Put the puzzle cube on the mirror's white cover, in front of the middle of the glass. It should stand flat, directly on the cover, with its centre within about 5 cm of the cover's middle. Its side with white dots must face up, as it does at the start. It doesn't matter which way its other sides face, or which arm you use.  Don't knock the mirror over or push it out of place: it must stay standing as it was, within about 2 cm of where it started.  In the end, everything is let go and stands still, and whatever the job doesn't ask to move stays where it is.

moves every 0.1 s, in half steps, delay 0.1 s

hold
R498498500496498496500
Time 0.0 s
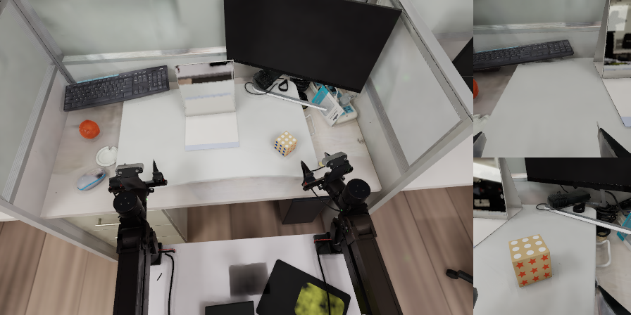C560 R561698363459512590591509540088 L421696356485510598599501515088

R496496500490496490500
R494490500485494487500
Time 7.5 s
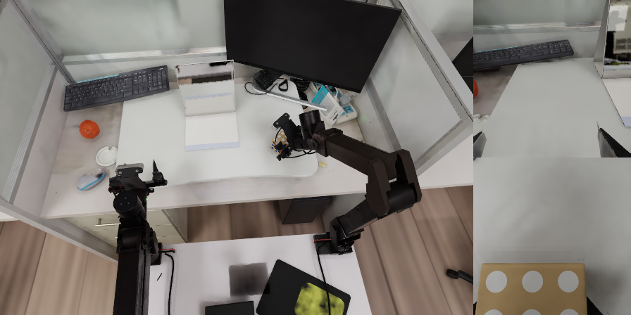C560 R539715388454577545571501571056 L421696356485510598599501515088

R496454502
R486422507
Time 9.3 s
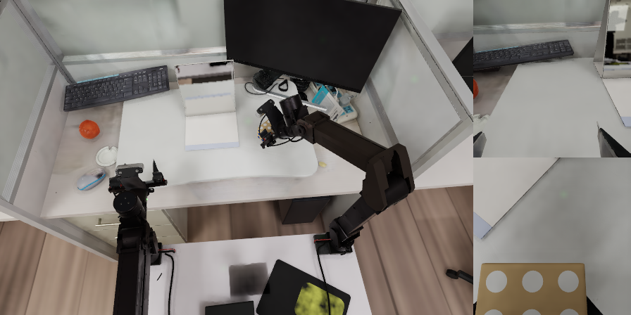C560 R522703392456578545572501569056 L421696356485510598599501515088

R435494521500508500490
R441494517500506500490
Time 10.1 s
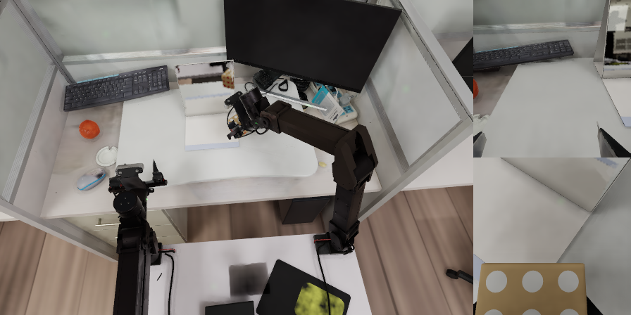C560 R496702400459578547576501565056 L421696356485510598599501515088

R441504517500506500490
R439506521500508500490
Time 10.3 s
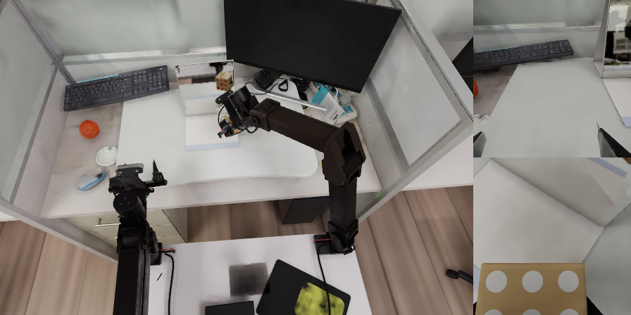C560 R490702401459578547577501564056 L421696356485510598599501515088

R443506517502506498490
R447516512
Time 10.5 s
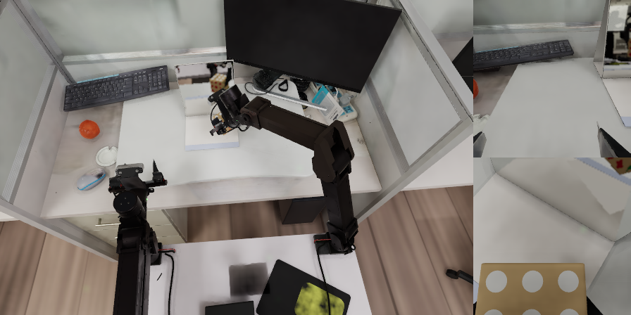C560 R484704403460578548578501563056 L421696356485510598599501515088

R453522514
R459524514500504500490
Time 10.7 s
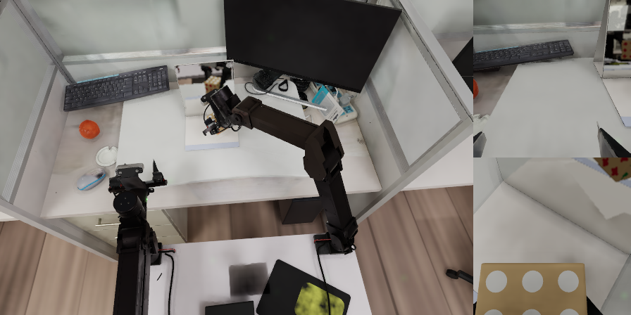C560 R479706405461578548578500563056 L421696356485510598599501515088

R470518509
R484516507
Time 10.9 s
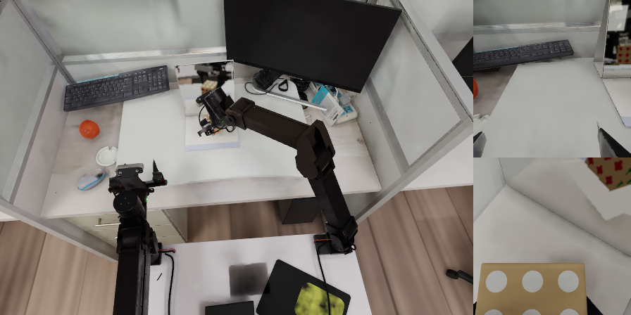C560 R475709405461579548578501562056 L421696356485510598599501515088

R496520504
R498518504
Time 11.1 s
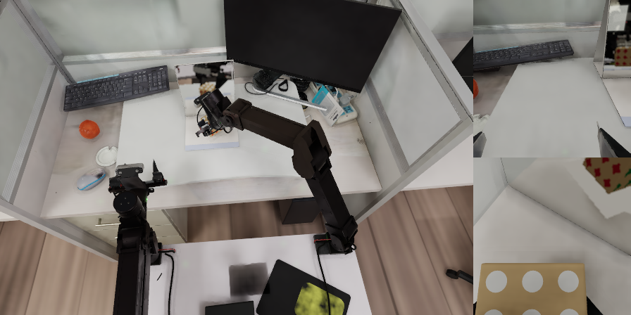C560 R475710405461579548578501562056 L421696356485510598599501515088

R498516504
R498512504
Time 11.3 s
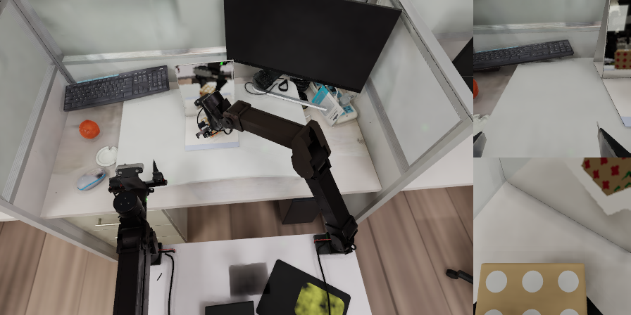C560 R475712405461579548578501562056 L421696356485510598599501515088

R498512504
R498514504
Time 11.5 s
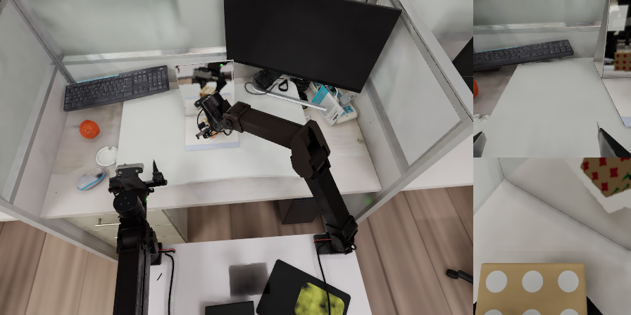C560 R474714406461579548578501562056 L421696356485510598599501515088

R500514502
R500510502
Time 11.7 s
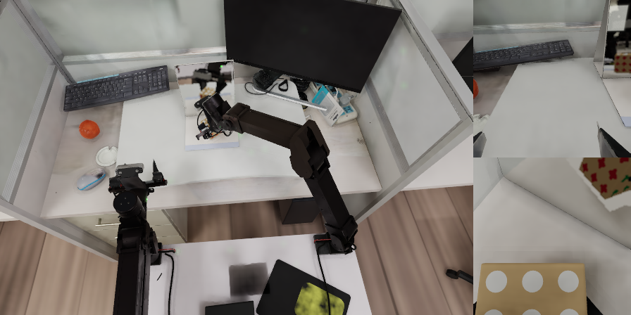C560 R474715406461578548578501562056 L421696356485510598599501515088

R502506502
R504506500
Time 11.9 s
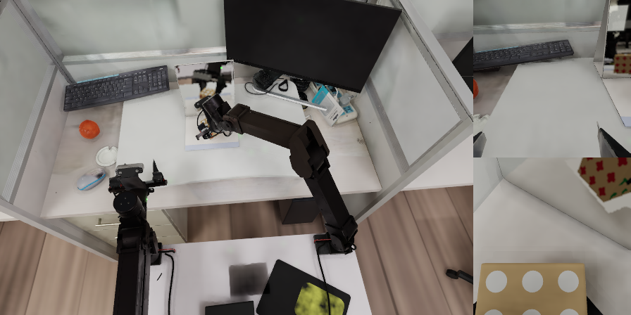C560 R474715406460578549578501562056 L421696356485510598599501515088

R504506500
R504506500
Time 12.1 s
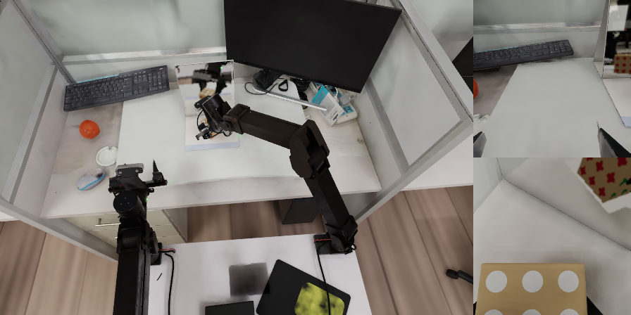C560 R474715406460578549579501562056 L421696356485510598599501515088

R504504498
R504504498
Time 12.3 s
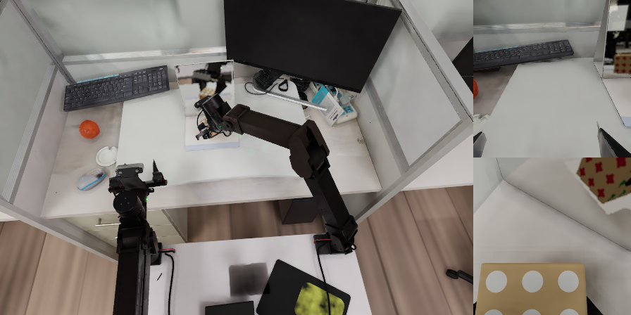C560 R474715406460577549579501562056 L421696356485510598599501515088

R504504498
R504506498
